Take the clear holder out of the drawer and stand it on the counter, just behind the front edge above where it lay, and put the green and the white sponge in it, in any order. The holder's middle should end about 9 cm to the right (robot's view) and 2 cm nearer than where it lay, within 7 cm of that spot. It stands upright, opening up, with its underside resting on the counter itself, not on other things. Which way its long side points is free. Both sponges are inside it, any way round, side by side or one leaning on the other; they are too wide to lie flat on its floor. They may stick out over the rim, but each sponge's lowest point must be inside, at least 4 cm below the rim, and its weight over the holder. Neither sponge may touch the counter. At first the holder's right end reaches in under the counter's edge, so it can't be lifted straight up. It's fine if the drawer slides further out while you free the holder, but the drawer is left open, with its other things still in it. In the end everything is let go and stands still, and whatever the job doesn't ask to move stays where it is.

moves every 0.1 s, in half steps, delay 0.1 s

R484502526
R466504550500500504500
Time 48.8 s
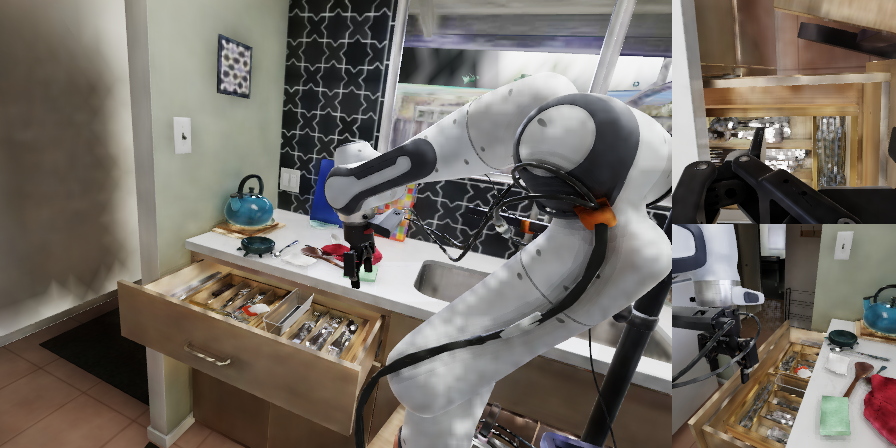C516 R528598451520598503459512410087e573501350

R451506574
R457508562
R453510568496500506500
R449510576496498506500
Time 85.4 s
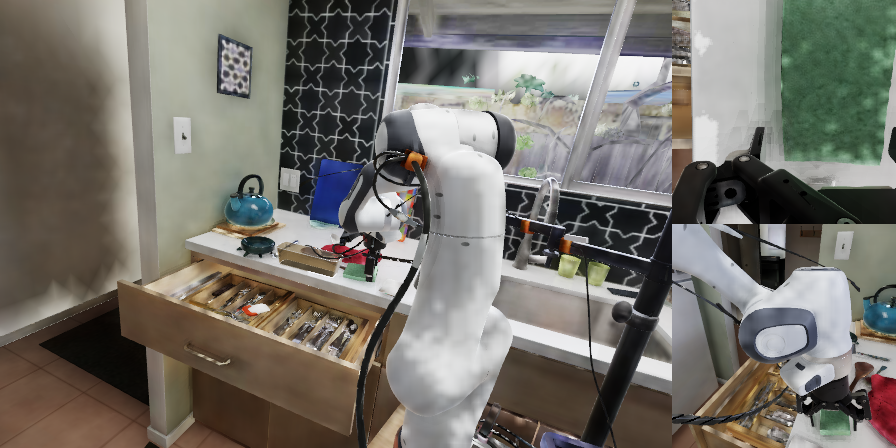C516 R543621512508598520526478594088e543504393

R494502502
R494498500
R492498500500498504460
R494498500500498504460
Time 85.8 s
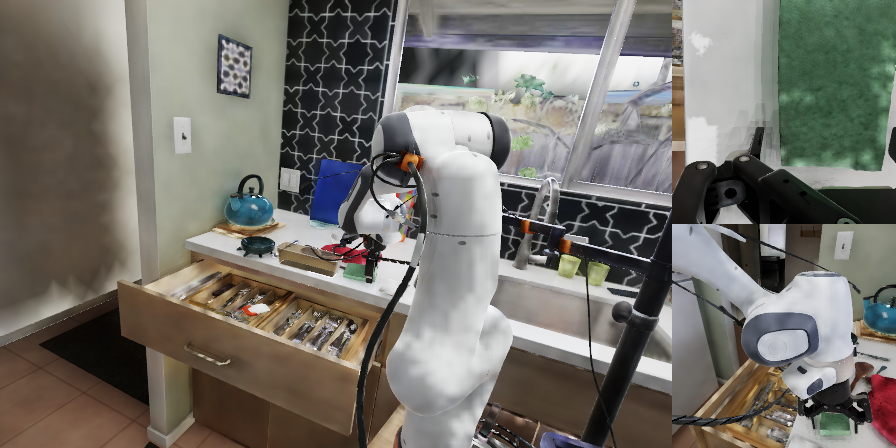C516 R543621513507598521526478594086e543504394

R496498498500500504460
R498498498500500502460
R498498498500500500460
R498500496500500500460
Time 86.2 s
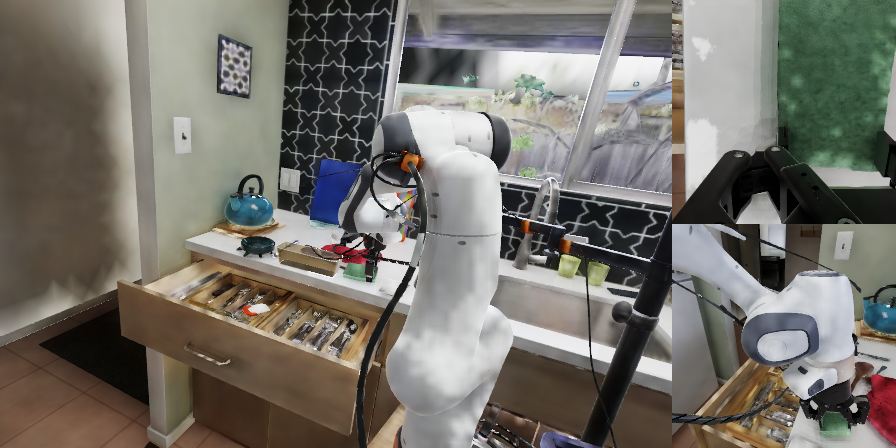C516 R542621513506598521526478594058e543504394

R500500496500500500460
R500500496500500500460
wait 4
R502460496502494494490
R506422496504490488490
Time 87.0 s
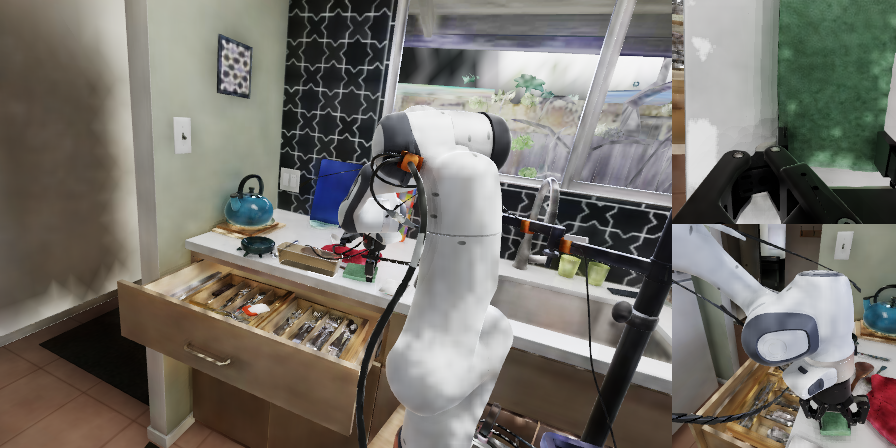C516 R542621513506598521525478594058e543504394

R502398496506482480490
R496388492506478474490
R490396494508474470490
R486408496510472464490
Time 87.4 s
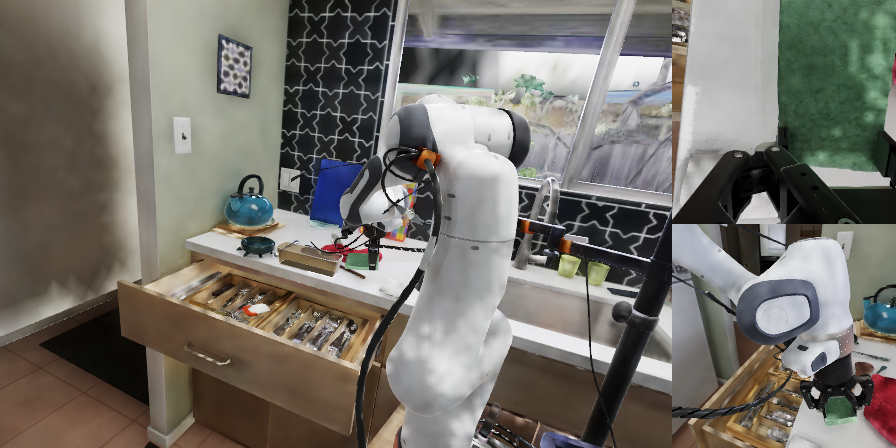C516 R542606514514595527508472596058e548502387

R484418500510470462490
R480424502510470460490
R474430506510470460490
R470432510512470460490
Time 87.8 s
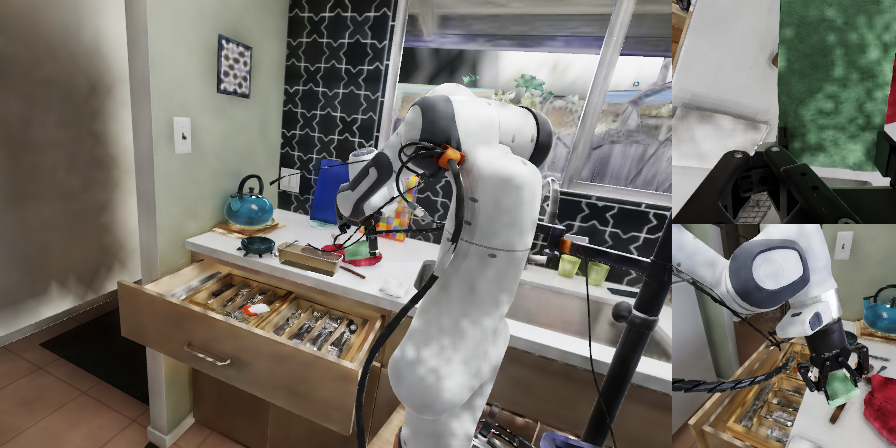C516 R539596514524590535487467593058e552500382

R462438514512470460490
R454440516512470458490
R446446520514470458490
R438450525514470458490
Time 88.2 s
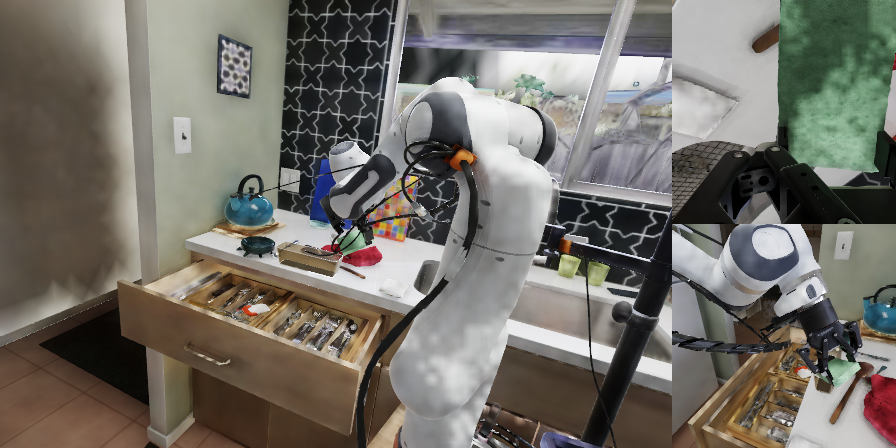C516 R531587516534581548459467585058e552499380

R436454529514472458490
R434458533514472458490
R432464537516470458490
R430470541516470456490
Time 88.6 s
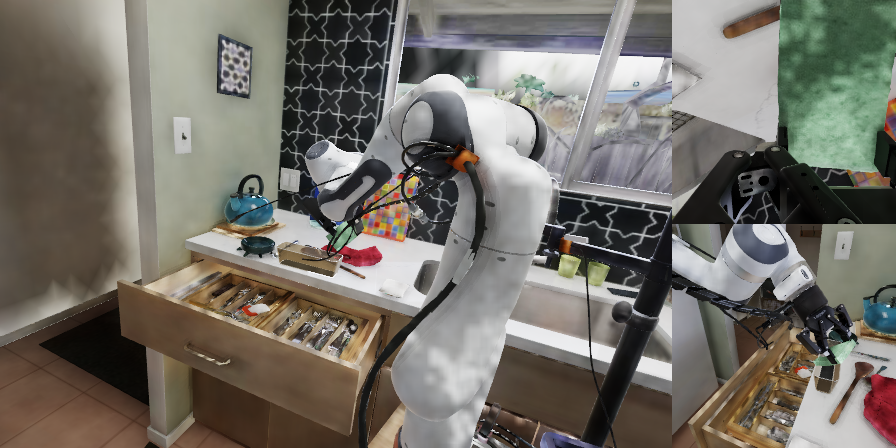C516 R522581518538572558441471575058e550500380

R424476543516470458490
R416480545514472460490
R428484541512480466490
R426490543512480468490
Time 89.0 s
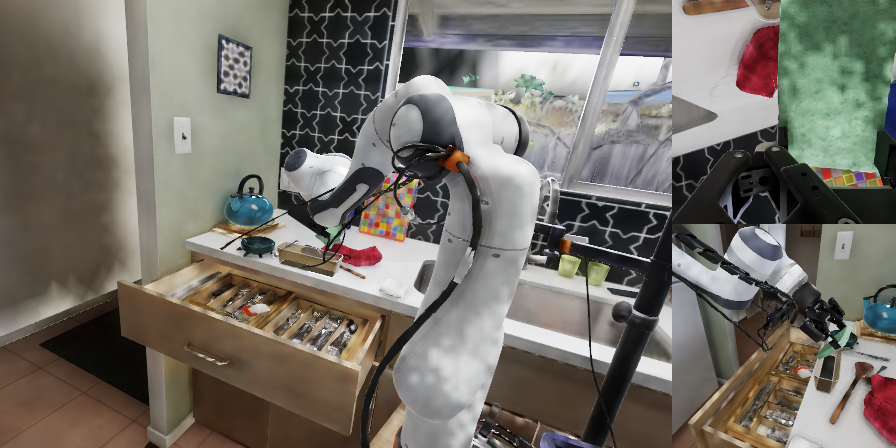C516 R510578521539561570424478561058e545500382

R420492547512480466490
R420494547512480468490
R412498547512478466490
R410500547512478466490
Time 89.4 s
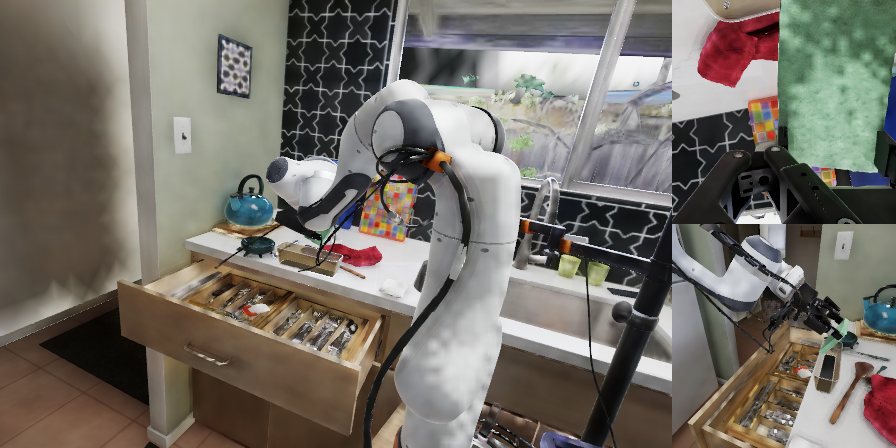C516 R499578525537553577415486551058e539502385

R414500547512478468490
R436498541510486474490
R444498536510488478490
R450494534510488480490
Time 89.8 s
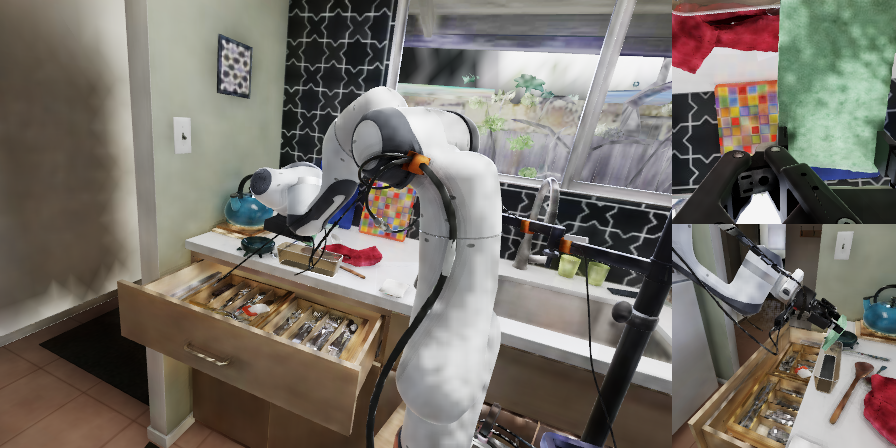C516 R488580529535546582409495541058e532505389

R454494532508488480490
R456494528508490482490
R460494526508492484490
R464496524508492486490
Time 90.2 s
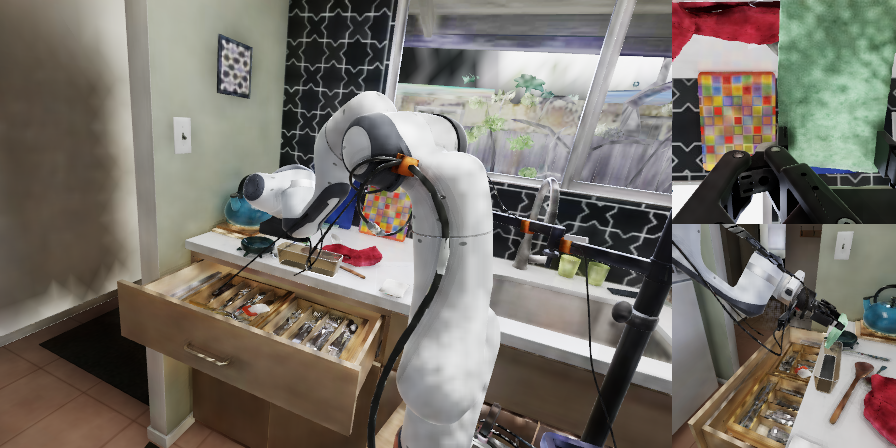C516 R482580531533542585407500536058e528507391

R466496522506492486490
R468496520506492486490
R468494520506492488490
R470494520506494488490
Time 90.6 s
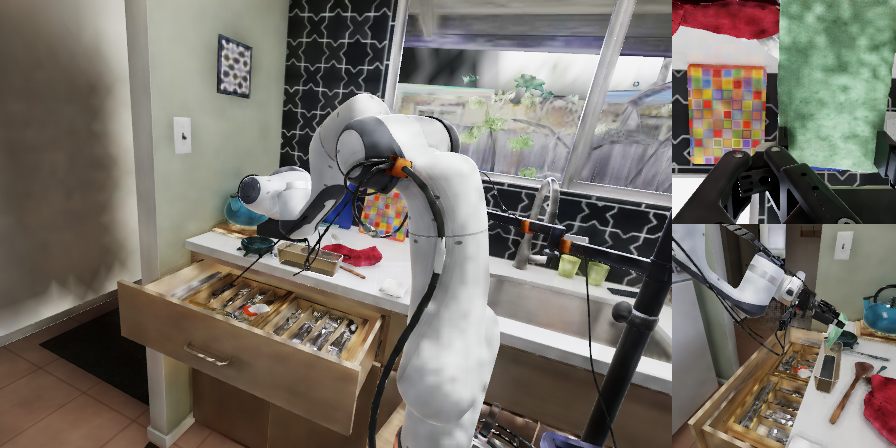C516 R479580533532539586406503533058e526508392

R476494518506496490490
R480494516506496492490
R484494514506498494490
R486494514506498494490
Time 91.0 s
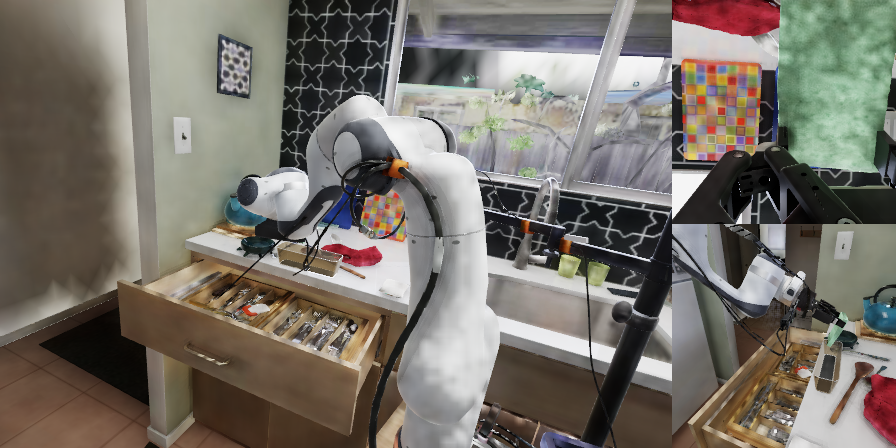C516 R477580533531539587405505532058e525509393

R488494514506498494490
R488494512506498494490
R490496512504498496490
R494498508
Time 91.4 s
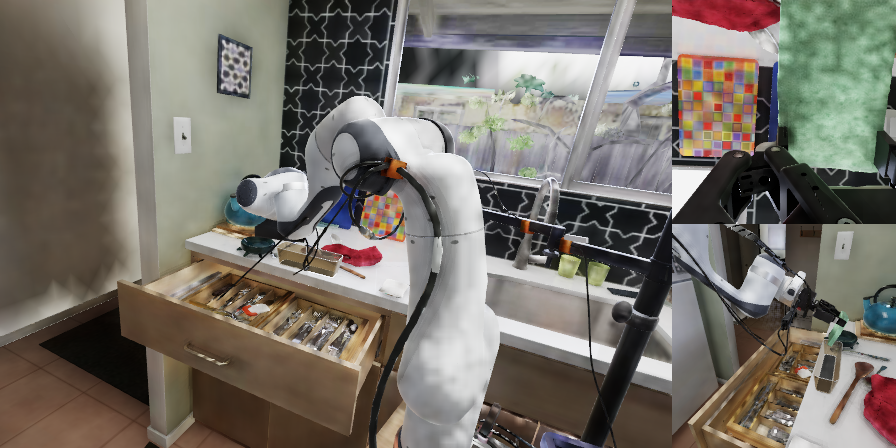C516 R476580534531537588405506531058e525509393

R498498506
hold
hold
R504498498
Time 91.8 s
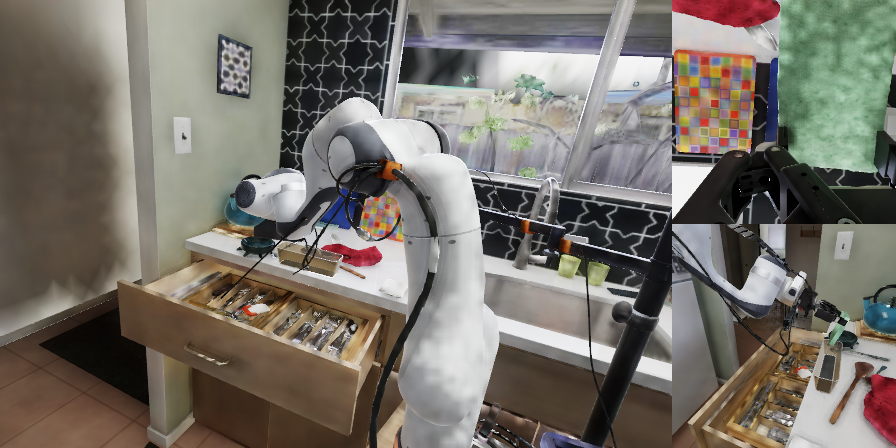C516 R475580535531536588405506531058e523510394

R502498498
R502500496
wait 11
R502530498
R502556498
R500562500
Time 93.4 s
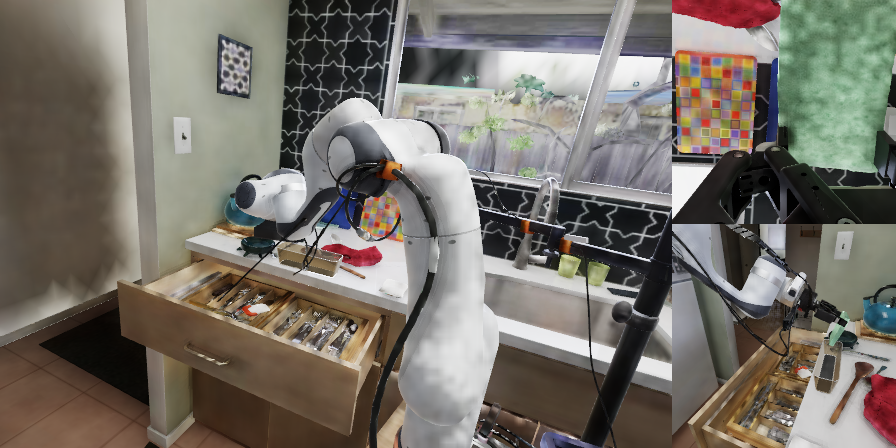C516 R476582534531536588405506531058e523510394

R496568504
R492564506
R490554508
R490548510
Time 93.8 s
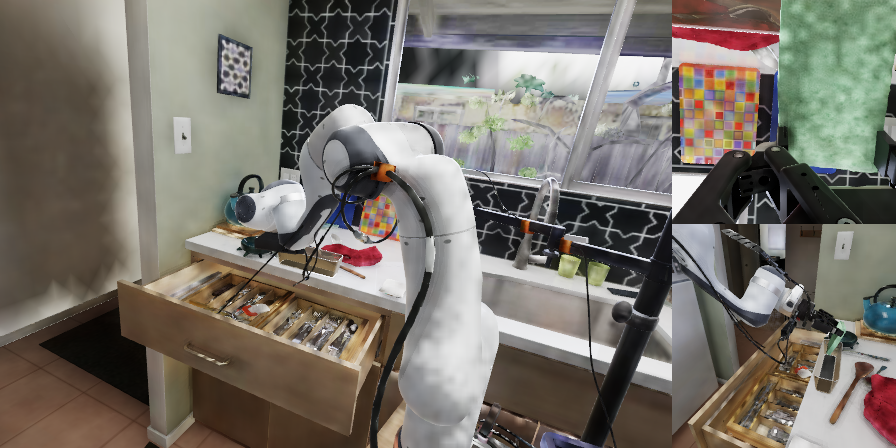C516 R477590534532536588405506532058e521512395

R490542510
R492536510
R490534510
R490530510
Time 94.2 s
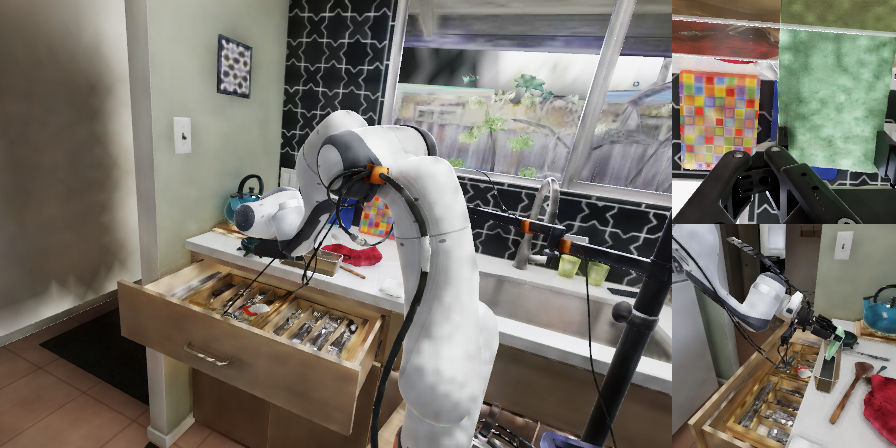C516 R477595534532535588406506532058e519513396

R490530510
R490530510
R490530510
R490524510498498500529
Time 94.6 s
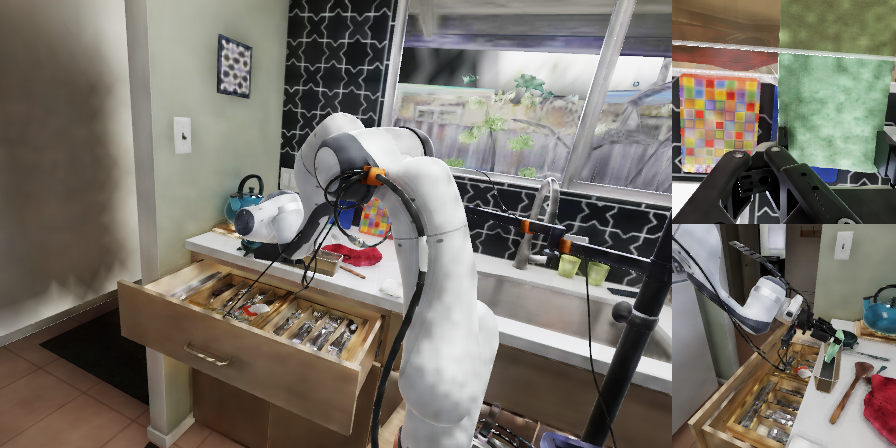C516 R477597534532535588406506532058e518514397

R490520510498498500529
R490514510498498500529
R490512510500498502522
R490512510500498502513
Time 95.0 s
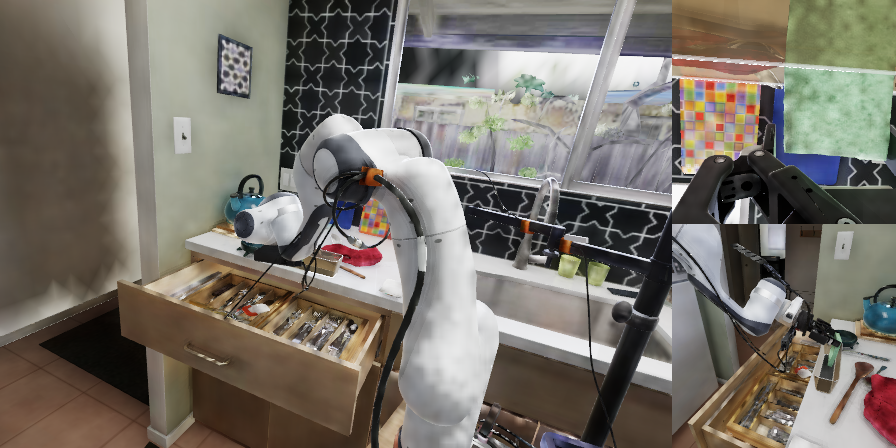C516 R477599534533535588406507532083e518514397

R490512510498498502505
R490510510
R490506510
R494504510
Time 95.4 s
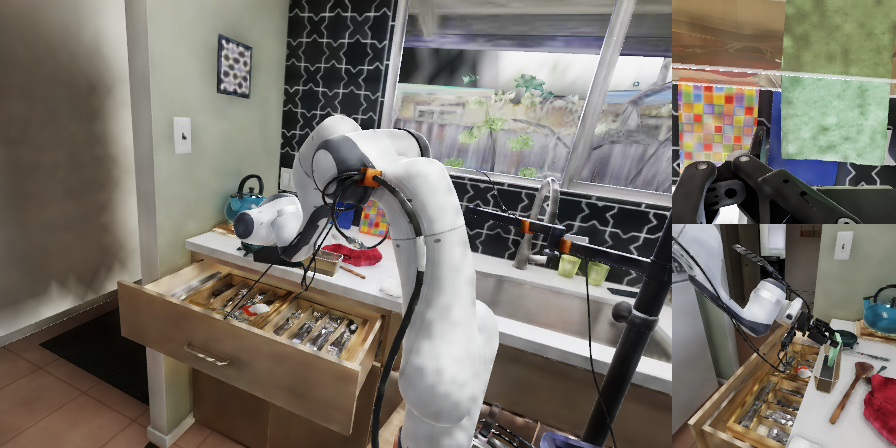C516 R476600534532536588405506532088e517515397

R498502508
R502502506
R504502504
R504502500
